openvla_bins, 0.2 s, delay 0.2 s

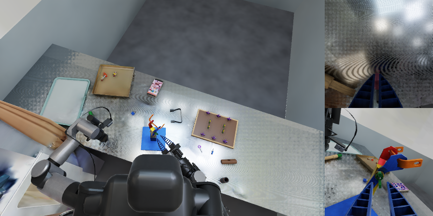R -12 175 1022, -63 -72 28, 72 -68 -13, 23. L -386 194 1199, 6 33 94, 82 52 -23, 6. Camera 1193, 2 -43 -90

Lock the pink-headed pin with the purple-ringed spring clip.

128 128 128 128 128 128 53 128 126 124 129 128 129 0
